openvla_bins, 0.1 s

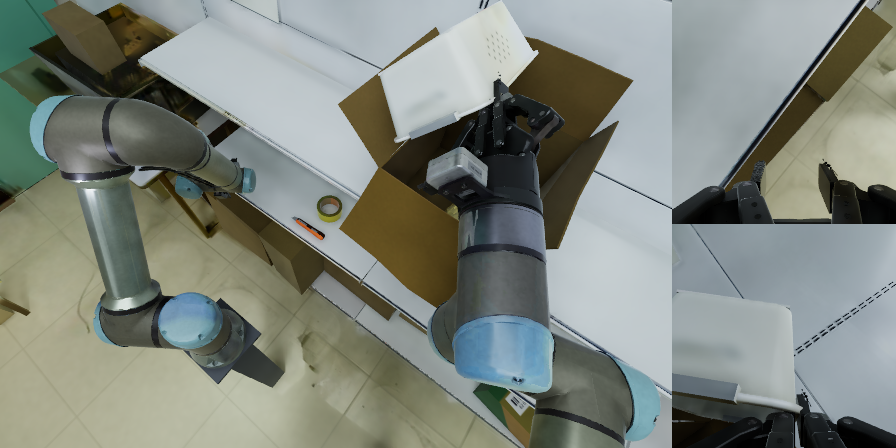R 196 -157 410, 18 -90 39, 54 -24 -81, 5. L -406 -128 1277, 4 38 93, 1 93 -38, 47. Camera 1172, 0 -49 -87

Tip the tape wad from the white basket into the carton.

113 129 125 131 138 115 0 128 128 128 128 128 128 134
